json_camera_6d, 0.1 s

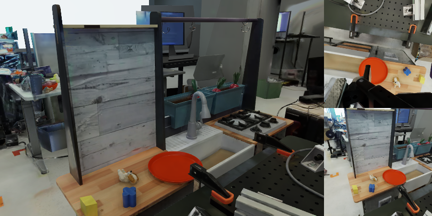R 145 -212 436, 11 95 29, -63 29 -72, 89. Camera 454, 0 -95 -32
{"arm": {"position": [0.145, -0.212, 0.436], "rotation": [0.765, 0.107, -0.635, -0.634, 0.294, -0.715], "gripper": 0.089}}

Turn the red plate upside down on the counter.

{"arm": {"position": [0.138, -0.203, 0.443], "rotation": [0.769, 0.107, -0.631, -0.629, 0.304, -0.715], "gripper": 0.049}}
